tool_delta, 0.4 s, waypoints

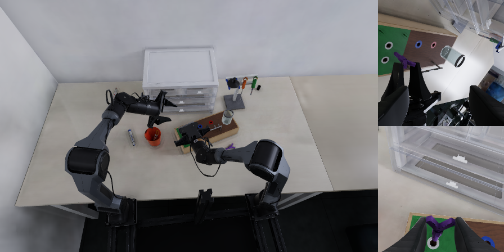R 0 861 483, -32 47 82, 90 -12 42, 27. L -70 758 502, 75 61 24, 39 -71 59, 60. Camera 990, 1 87 50, 100 -1 0

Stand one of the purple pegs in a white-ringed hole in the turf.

R491499506498502498495 L500500500500500500499
